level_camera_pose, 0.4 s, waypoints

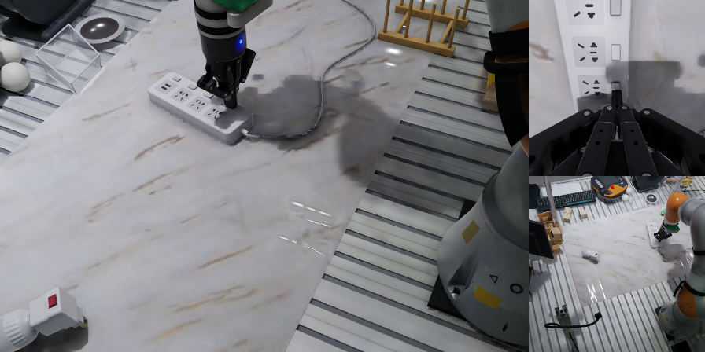R -92 698 810, 0 100 0, 63 0 78, 0. Camera 743, -3 74 67, 100 4 0
R477675452500600500563500578000

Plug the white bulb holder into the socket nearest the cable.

R477669452500600500563500578041
